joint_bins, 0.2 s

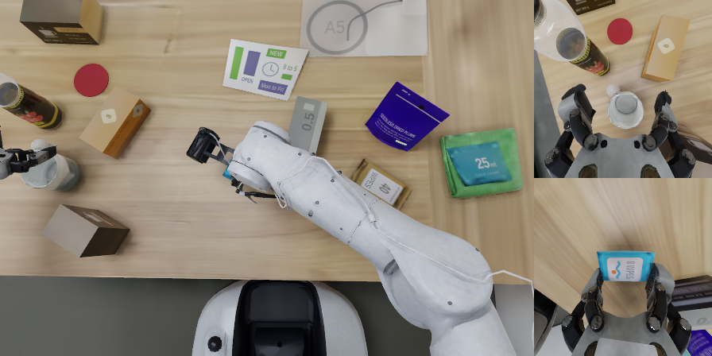R joints -16 -92 0 -50 -23 -7 62, 480 81 50, 13 23 -96, 89 -45 1, 77. L joints 15 -13 3 -73 8 -17 -21, 509 527 154, 64 -14 -76, -27 -96 -5, 107. Camera 314 -8 866, 17 4 -98, 1 -100 -4

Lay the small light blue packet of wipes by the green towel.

129 136 130 113 128 137 130 120 128 128 128 128 128 128 128 229
